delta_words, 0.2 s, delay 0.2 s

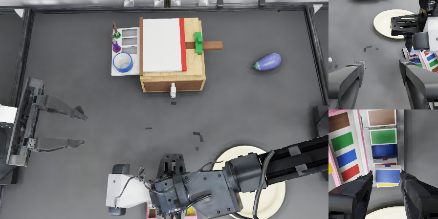R 18 630 5, 6 100 3, 3 -3 100, 29. L -160 464 111, 95 32 -7, -8 1 -100, 40. Camera 679, -1 95 30, 100 1 0

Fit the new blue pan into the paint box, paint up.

R left 14 near 2 tipnear 1 ccw 3 tipleft 1 close 5 L right 0 tipaway 0 open 1
